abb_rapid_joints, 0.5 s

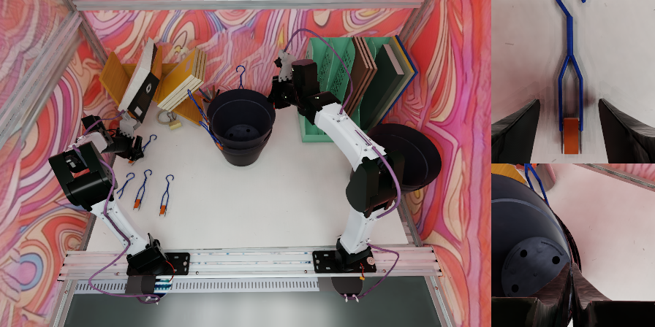R joints 21 108 102 -20 -12 6, 503 -73 250, 75 49 -44, 46 -87 -18, 1. L joints 29 119 82 -27 31 49, 436 470 24, 57 -27 -77, -46 -89 -2, 58. Camera -111 15 849, 50 0 -86, -1 -100 -1
T_ROB_R: MoveAbsJ [20.8,108.4,101.7,-19.8,-11.6,6.5], vmax, fine, tool0;
T_ROB_R: g_MoveTo 1.3;
T_ROB_L: MoveAbsJ [28.8,119.1,82.5,-27.5,31.0,48.9], vmax, fine, tool0;
T_ROB_L: g_MoveTo 57.5;

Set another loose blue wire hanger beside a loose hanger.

T_ROB_R: MoveAbsJ [21.2,110.0,98.7,-18.6,-11.4,6.3], vmax, fine, tool0;
T_ROB_R: g_MoveTo 0.0;
T_ROB_L: MoveAbsJ [28.8,120.0,81.7,-26.1,31.8,48.4], vmax, fine, tool0;
T_ROB_L: g_MoveTo 58.0;
